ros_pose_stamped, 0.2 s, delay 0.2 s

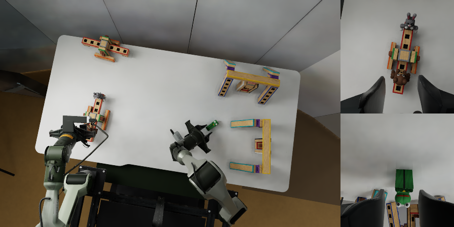R 297 -173 38, 50 -52 -70, 71 71 -2, 36. L 216 341 227, 45 10 -89, 16 -99 -3, 41. Camera 210 -23 1295, 11 2 -99, 18 -98 0
right_pose: {position: {x: 0.2975, y: -0.1725, z: 0.0376}, orientation: {x: 0.350, y: 0.852, z: -0.157, w: 0.357}}
right_gripper: {position: 0.0361}
left_pose: {position: {x: 0.2165, y: 0.3406, z: 0.2268}, orientation: {x: -0.969, y: -0.075, z: -0.233, w: 0.035}}
left_gripper: {position: 0.0414}

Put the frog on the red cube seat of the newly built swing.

right_pose: {position: {x: 0.3054, y: -0.1779, z: 0.0243}, orientation: {x: 0.350, y: 0.854, z: -0.146, w: 0.355}}
right_gripper: {position: 0.0375}
left_pose: {position: {x: 0.2164, y: 0.3405, z: 0.2268}, orientation: {x: -0.969, y: -0.075, z: -0.233, w: 0.035}}
left_gripper: {position: 0.0416}
